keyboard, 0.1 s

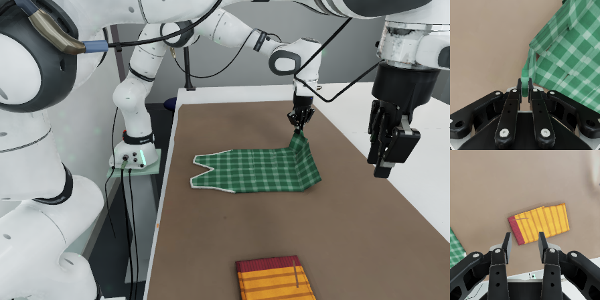R 254 255 402, 0 100 0, -19 0 -98, 40. L 296 497 1042, 1 100 0, -83 0 -55, 12. Camera 595, 0 49 87, 100 0 0

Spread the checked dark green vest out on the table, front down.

L> x12
